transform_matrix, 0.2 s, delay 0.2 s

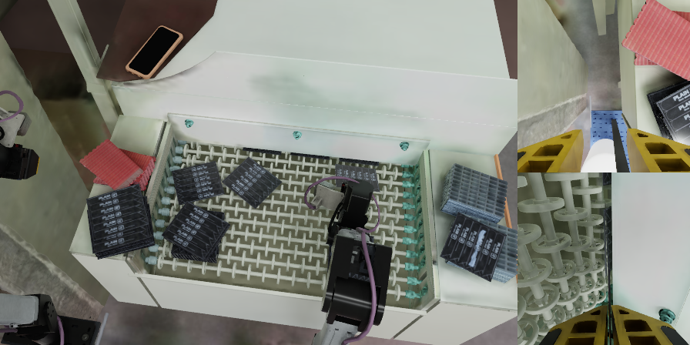R 454 -359 196, 86 -10 -50, 50 1 86, 2. L 273 361 418, 44 1 -90, 0 -100 -1, 29. Camera -147 -201 1213, 51 8 -86, 15 -99 0
right matrix: 0.086 0.502 0.860 0.454 0.995 0.007 -0.104 -0.359 -0.058 0.865 -0.499 0.196; gripper: 0.002
left matrix: 0.896 0.004 0.444 0.273 -0.001 -1.000 0.010 0.361 0.444 -0.009 -0.896 0.418; gripper: 0.029

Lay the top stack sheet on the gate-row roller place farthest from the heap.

right matrix: 0.088 0.527 0.845 0.434 0.994 0.004 -0.106 -0.360 -0.059 0.850 -0.524 0.156; gripper: 0.017
left matrix: 0.895 0.004 0.446 0.273 0.000 -1.000 0.011 0.361 0.446 -0.010 -0.895 0.418; gripper: 0.030
